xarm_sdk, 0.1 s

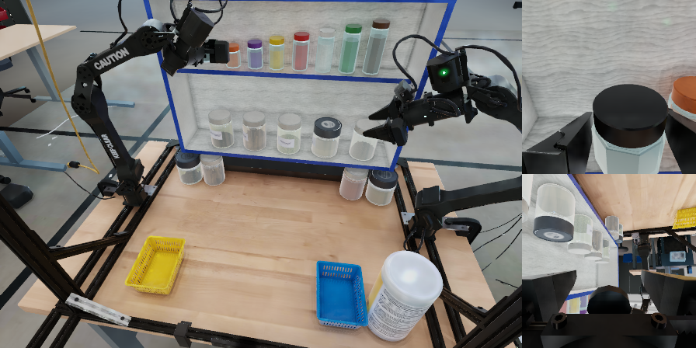R 58 -252 349, 23 83 -50, -96 27 0, 80. L 220 214 470, 98 -1 -21, -1 -100 -1, 47. Camera -604 -89 740, 74 14 -66, 16 -99 -2
right.set_servo_cartesian([58.4, -252.1, 349.5, -180.0, 60.0, -105.7])
right.set_gripper_position(849)
left.set_servo_cartesian([220.5, 214.3, 469.5, -178.0, -77.6, -2.5])
left.set_gripper_position(498)

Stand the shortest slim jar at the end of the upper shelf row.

right.set_servo_cartesian([58.7, -248.8, 346.3, -180.3, 59.1, -105.7])
right.set_gripper_position(850)
left.set_servo_cartesian([224.8, 214.8, 468.1, -178.3, -77.8, -2.2])
left.set_gripper_position(290)
